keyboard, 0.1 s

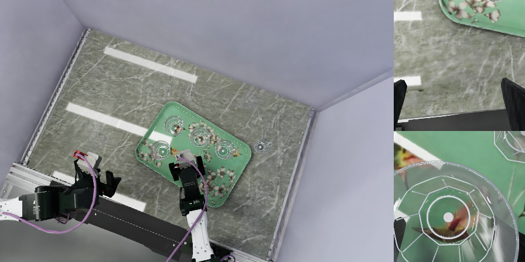R -42 1079 42, -18 64 75, 97 -1 24, 79. L -313 906 -3, 37 71 59, 92 -20 -34, 86. Camera 1121, 0 99 17, 100 0 0

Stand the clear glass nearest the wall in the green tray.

R> r1 x41
